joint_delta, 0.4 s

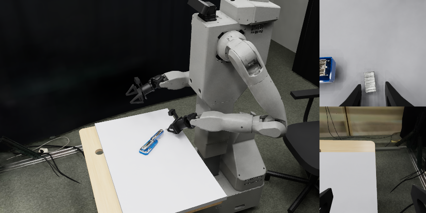R joints 30 -4 -2 125 -4 -27 1, 454 -245 152, 94 1 -35, 1 -100 1, 89. L joints -29 23 -31 -119 -11 31 20, 269 -35 18, 44 -63 -65, -82 -57 0, 27. Camera 900 1493 1311, -29 -77 -56, -94 35 0

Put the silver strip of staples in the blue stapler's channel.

L502497499514498486496499
